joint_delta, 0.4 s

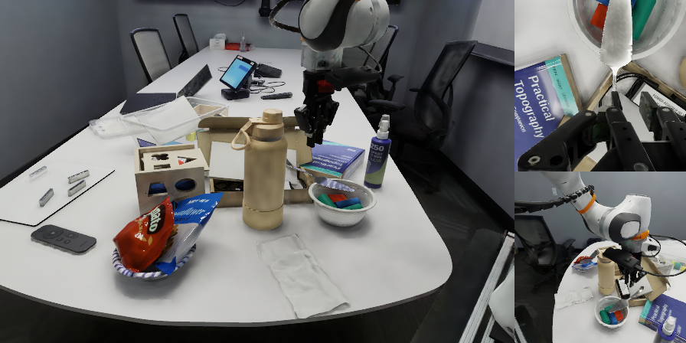R joints -6 6 -6 -134 -1 140 -6, 496 -111 163, -3 -1 -100, 11 99 -2, 25. Camera 71 569 457, 60 -67 -44, -73 -68 3

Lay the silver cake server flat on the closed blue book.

R489567502527521534479501
